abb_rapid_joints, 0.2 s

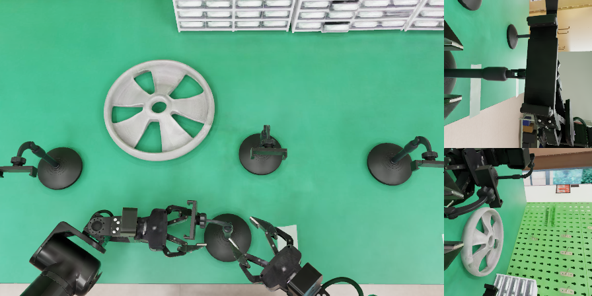R joints -8 -49 50 -123 -36 7 -10, 413 -17 197, 68 71 -18, 73 -69 3, 49. L joints -28 39 -59 -67 41 -25 -58, 427 71 97, 4 -98 -17, -100 -4 -1, 51. Camera 296 13 947, 36 3 -93, 4 -100 -1
T_ROB_R: MoveAbsJ [-8.0,-49.4,49.5,-123.1,-36.4,6.9,-10.1], vmax, fine, tool0;
T_ROB_R: g_MoveTo 49.5;
T_ROB_L: MoveAbsJ [-27.9,39.0,-59.5,-66.6,41.3,-24.7,-57.8], vmax, fine, tool0;
T_ROB_L: g_MoveTo 50.5;

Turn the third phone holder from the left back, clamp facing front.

T_ROB_R: MoveAbsJ [0.8,-38.7,52.4,-123.9,-26.5,9.1,-31.9], vmax, fine, tool0;
T_ROB_R: g_MoveTo 49.9;
T_ROB_L: MoveAbsJ [-27.9,36.4,-59.9,-63.4,40.4,-25.6,-57.7], vmax, fine, tool0;
T_ROB_L: g_MoveTo 49.6;
